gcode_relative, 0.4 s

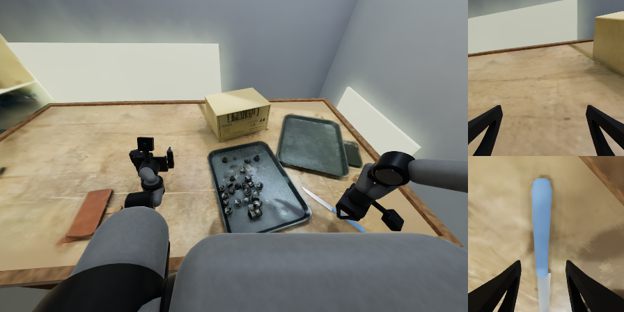R 298 -317 29, 1 -1 -100, -67 74 -1, 47. L 502 355 131, 98 15 -12, 13 -98 -15, 89. Base. Camera 64 62 550, 69 0 -72, 0 -100 0

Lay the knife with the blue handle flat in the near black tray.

T1 G91 G1 X-0.9 Y0.9 Z-9.3 A0.4 B0.3 C0.0 S47.7
